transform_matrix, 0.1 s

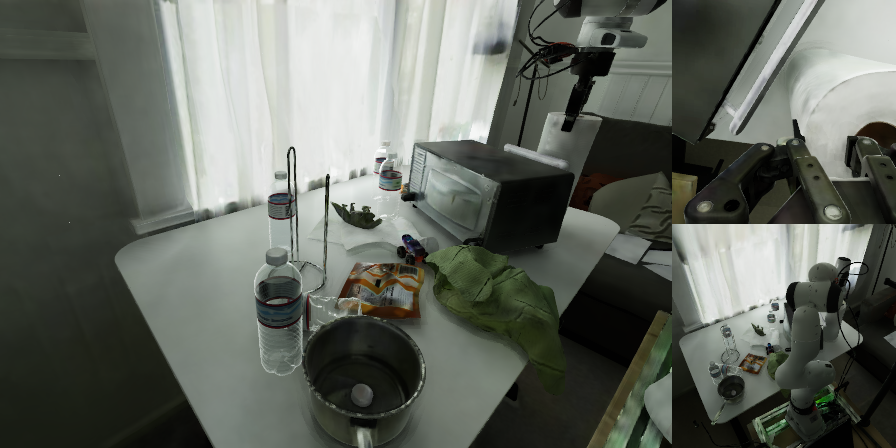R 392 -488 286, 2 1 -100, 21 -98 0, 31. Camera 105 493 419, 69 -57 -45, -63 -78 3
matrix: 0.978 0.208 0.018 0.392 0.208 -0.978 0.006 -0.488 0.019 -0.002 -1.000 0.286; gripper: 0.031

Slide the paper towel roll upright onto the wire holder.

matrix: 0.980 0.198 -0.002 0.389 0.198 -0.980 0.002 -0.491 -0.001 -0.003 -1.000 0.367; gripper: 0.000
